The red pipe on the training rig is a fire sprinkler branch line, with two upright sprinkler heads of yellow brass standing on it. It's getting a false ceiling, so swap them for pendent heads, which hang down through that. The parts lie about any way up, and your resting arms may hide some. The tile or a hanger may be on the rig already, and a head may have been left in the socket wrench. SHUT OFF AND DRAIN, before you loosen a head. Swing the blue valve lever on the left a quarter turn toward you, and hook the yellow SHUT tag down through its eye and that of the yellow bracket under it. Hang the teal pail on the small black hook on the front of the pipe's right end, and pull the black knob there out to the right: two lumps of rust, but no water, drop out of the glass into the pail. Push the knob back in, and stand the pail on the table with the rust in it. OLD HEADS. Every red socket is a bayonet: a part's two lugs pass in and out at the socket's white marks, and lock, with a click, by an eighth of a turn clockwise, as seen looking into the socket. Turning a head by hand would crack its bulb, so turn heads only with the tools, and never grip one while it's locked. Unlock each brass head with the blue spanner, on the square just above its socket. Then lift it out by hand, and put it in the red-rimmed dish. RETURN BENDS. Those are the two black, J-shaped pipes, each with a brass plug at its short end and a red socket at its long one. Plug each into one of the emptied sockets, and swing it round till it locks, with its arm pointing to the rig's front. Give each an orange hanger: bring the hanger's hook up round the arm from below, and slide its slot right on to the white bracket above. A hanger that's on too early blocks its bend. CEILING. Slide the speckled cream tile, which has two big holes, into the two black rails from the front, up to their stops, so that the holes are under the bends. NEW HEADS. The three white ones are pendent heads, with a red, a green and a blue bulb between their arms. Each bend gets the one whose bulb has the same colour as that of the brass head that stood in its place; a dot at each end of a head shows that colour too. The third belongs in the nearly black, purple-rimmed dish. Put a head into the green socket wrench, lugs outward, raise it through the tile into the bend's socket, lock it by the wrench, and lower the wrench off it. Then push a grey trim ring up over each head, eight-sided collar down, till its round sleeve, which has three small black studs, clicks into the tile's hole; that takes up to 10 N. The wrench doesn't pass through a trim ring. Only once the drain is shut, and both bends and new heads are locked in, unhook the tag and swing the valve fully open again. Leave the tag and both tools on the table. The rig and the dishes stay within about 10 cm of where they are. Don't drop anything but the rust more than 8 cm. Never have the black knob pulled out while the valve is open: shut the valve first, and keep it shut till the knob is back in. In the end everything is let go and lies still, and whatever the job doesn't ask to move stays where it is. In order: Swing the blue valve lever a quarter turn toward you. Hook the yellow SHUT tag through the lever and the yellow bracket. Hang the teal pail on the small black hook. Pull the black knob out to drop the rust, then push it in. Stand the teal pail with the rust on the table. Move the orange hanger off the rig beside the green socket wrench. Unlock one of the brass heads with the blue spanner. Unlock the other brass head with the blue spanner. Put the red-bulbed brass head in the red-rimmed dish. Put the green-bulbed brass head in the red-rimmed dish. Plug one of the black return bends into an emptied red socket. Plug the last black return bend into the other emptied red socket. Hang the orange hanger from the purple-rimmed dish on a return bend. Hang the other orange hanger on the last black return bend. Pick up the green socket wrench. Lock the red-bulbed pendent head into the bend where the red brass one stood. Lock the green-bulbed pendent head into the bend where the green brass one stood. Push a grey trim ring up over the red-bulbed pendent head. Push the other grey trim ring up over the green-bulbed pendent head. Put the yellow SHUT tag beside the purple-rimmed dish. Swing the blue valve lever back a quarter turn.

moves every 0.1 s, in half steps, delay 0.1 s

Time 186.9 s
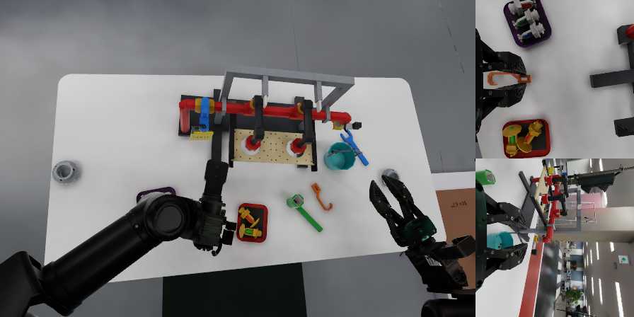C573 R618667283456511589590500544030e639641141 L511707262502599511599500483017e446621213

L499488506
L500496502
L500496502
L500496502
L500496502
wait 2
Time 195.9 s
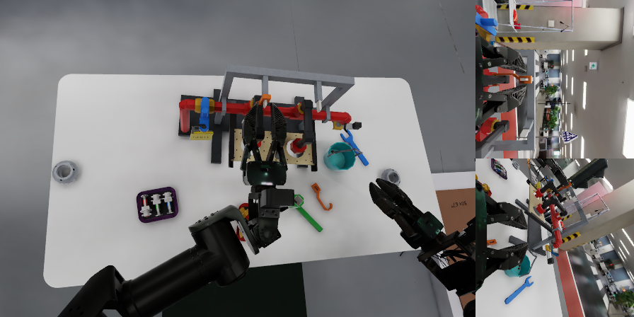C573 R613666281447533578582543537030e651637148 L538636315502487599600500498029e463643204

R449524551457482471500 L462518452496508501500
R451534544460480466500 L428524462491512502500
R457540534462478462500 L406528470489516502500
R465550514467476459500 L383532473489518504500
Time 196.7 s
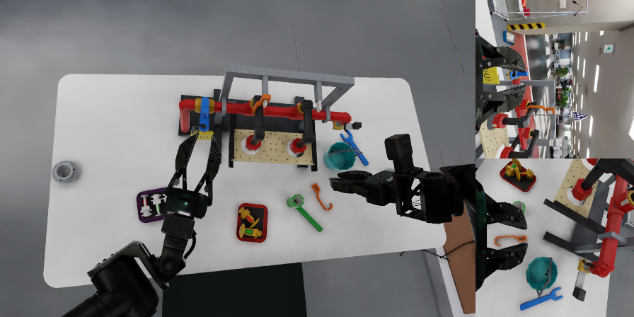C573 R599688285470591529590516541030e658632209 L506649299525500597597500475029e432620182

R488558479479478463500 L397578421489514506500
R489540484483484472500e469470563 L413574424489512504500
R492526490489490482500e485466548 L421570432489510506500
R504512499496494489500 L446548451491508504500
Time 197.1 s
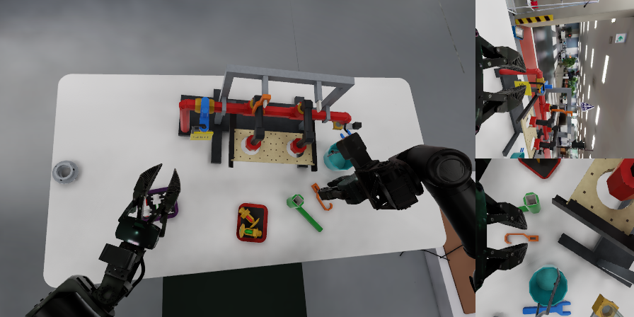C573 R597699280490599512586502552030e652626224 L488661284535507593594500465029e425607174

R504504501 L459536468493504503500
R500498502 L483516484
Re509486504 L491508494
Re509488504
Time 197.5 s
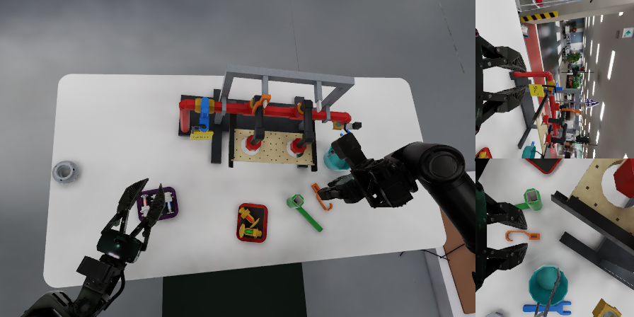C573 R597700280493599510585501553030e651624227 L481667279538510592593500462029e424604172

hold
hold
hold
hold
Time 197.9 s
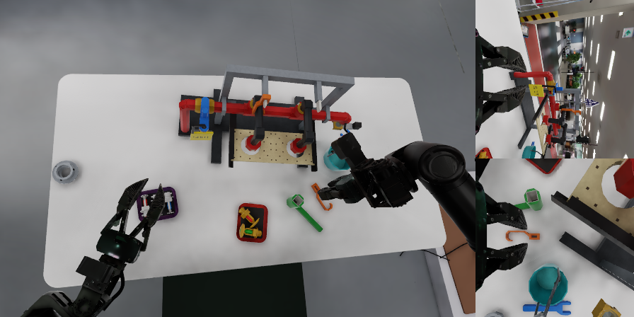C573 R598700280494599510585500553030e652623227 L481667279538510592593500462029e424604172

R495520503500502500500
R494540509
R491548504
R491544502500502502500e501494506
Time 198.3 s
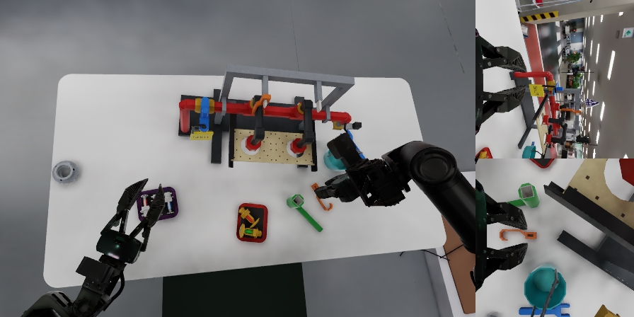C573 R597705282494599511585499553030e650624227 L481667279538511592593500462029e424604172

R496532501e509482508
R508520502
R502512500
R500510500
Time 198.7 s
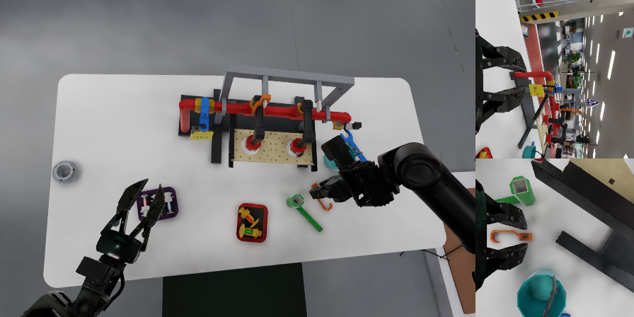C573 R596711282493599511585500552030e650623228 L481667279538511592593500462029e424604172

R498506500498502500470e503488507
R498504498498502500470e505488507
R506500501500500500479
R506502499500500500485
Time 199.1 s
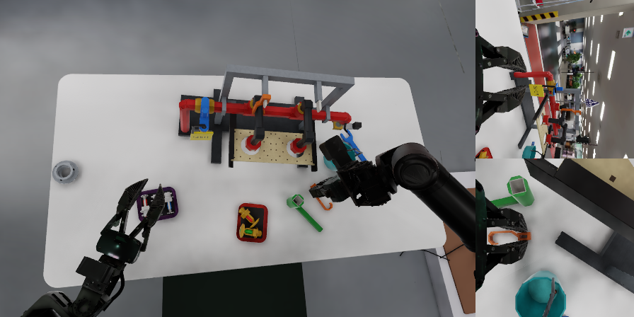C573 R596712282493599511586500551016e650622229 L481667279538511592593500462029e424604172

R504500501500500500485
R500500500500500500484
R500490500
R502480500
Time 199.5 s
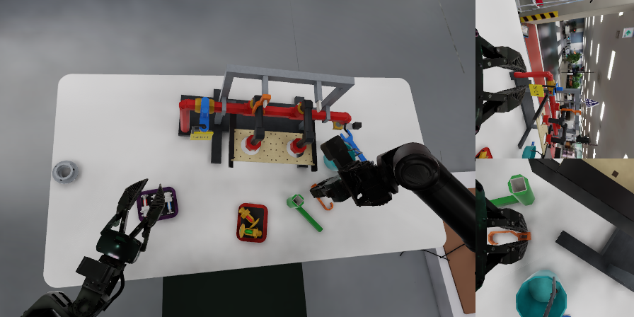C573 R596711282493599511586500551016e651621229 L481667279538511592593500462029e424604172

R502474502
R502472502
R499470504e513472509
R499470504e512470511
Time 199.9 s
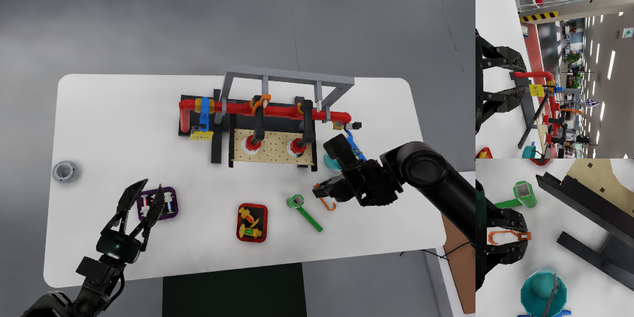C573 R596707282493599510586501551016e652620229 L481667279538511592593500462029e424604172

R504482503
R502496500
hold
hold
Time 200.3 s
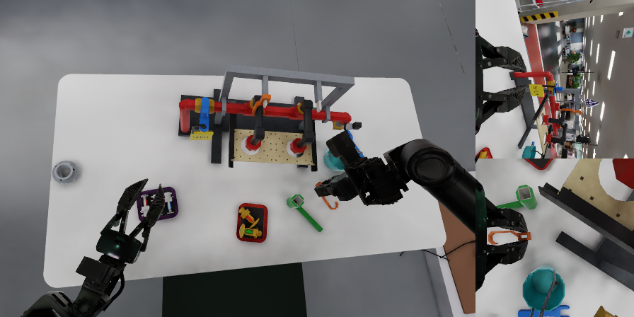C573 R596704282493599511586500551016e654617229 L481667279538511592593500462029e424604172

hold
R511498484520500494490
R521498467537502489490
R521500443541500488490
R520498439545500488490
R502490445542500496490
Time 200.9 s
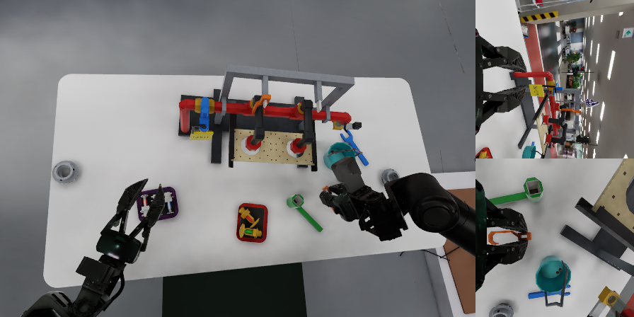C573 R601702278503592539586478546016e664618217 L481667279538511592593500462029e424604172

R487484449538500501490
R466468467535502511490
R450460476527502517490
R436446496526504523490
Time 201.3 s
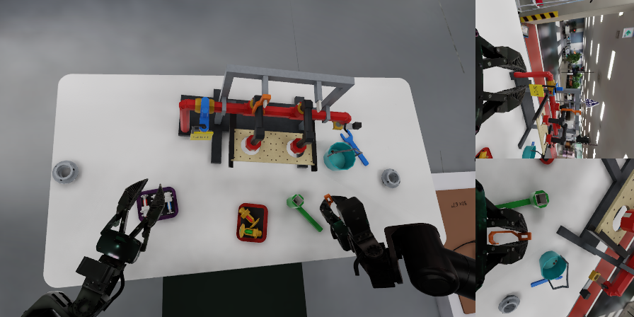C573 R598696273501577564588468536016e670619205 L481667279538511592593500462029e424604172

R426442502525504527490
R424438506527502528490
R422440505525502529490
R422440505523502529490e474546479
